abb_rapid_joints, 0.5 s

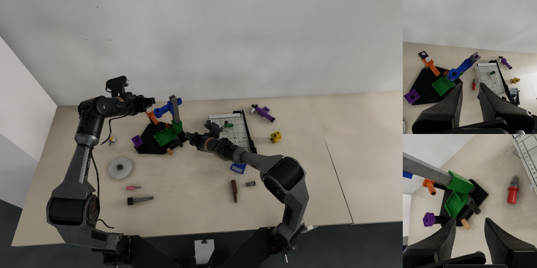R joints 38 106 -62 -16 0 76, 392 2 105, 60 46 -66, -15 -74 -65, 39. L joints -9 89 -93 -25 57 0, 415 167 334, 59 -43 -68, -17 -89 42, 22. Camera -130 5 992, 53 -3 -85, -6 -100 0
T_ROB_R: MoveAbsJ [37.8,105.7,-61.9,-15.7,0.1,75.6], vmax, fine, tool0;
T_ROB_R: g_MoveTo 39.0;
T_ROB_L: MoveAbsJ [-9.4,89.1,-93.1,-25.2,57.1,0.5], vmax, fine, tool0;
T_ROB_L: g_MoveTo 21.9;

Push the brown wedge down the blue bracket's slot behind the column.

T_ROB_R: MoveAbsJ [36.3,102.5,-55.3,-2.0,11.5,52.0], vmax, fine, tool0;
T_ROB_R: g_MoveTo 38.6;
T_ROB_L: g_MoveTo 22.7;
